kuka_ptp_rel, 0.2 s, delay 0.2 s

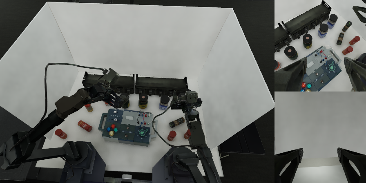R joints 7 -53 60 -2 3 -2, 301 -262 389, 97 14 -18, -15 99 -3, 67. L joints -54 -31 12 5 63 -15, 213 44 477, 49 -54 -68, -66 -74 12, 67. Camera -161 -48 1096, 54 3 -84, 5 -100 0

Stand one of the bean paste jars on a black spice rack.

L: PTP_REL {A1 2.26, A2 2.96, A3 0.15, A4 -1.75, A5 0.04, A6 6.84}
